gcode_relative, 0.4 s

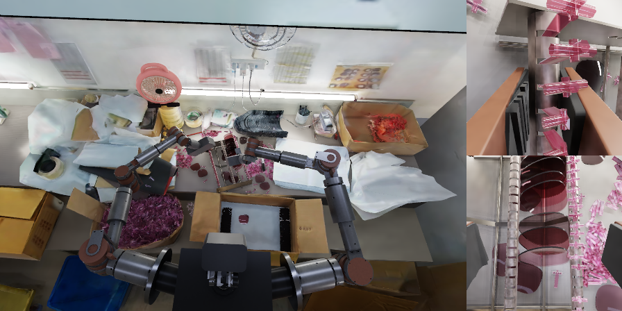R 569 -33 300, 50 16 -85, 31 -95 0, 72. L 677 138 207, 39 -35 -85, 27 -84 47, 17. Camera -94 -12 1430, 52 0 -86, 4 -100 2

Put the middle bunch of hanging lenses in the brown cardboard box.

T1 G91 G1 X1.1 Y1.0 Z-13.7 A0.0 B0.0 C0.1 S71.6
T2 G91 G1 X0.0 Y0.0 Z0.0 A0.0 B0.0 C0.0 S13.7
